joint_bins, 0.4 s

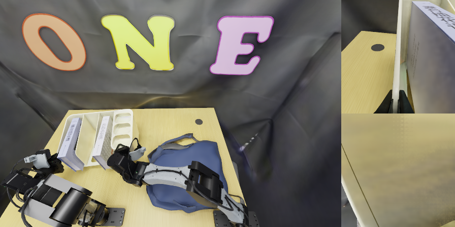R joints 75 130 101 4 41 113, 270 253 171, 81 49 -31, -33 -6 -94, 21. L joints 74 74 30 15 63 24, 228 552 165, 96 13 -23, 15 -99 4, 6. Camera -79 -8 816, 67 1 -74, 2 -100 0

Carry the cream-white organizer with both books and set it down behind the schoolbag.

129 126 129 127 131 125 0 128 127 130 126 130 127 0
